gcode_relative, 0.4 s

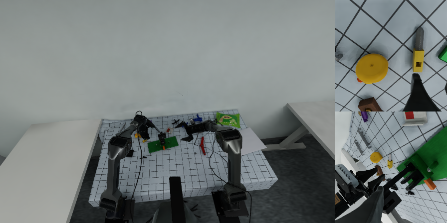R 421 -83 129, 16 79 -59, -56 -43 -71, 100. L 438 191 73, -2 5 -100, -78 -62 -1, 32. Camera -113 7 984, 66 -1 -75, -5 -100 -3

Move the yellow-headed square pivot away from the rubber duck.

T1 G91 G1 X0.0 Y0.0 Z0.0 A0.0 B0.0 C0.0 S100.4
T2 G91 G1 X7.1 Y2.3 Z-8.3 A-0.1 B-0.3 C0.8 S32.2
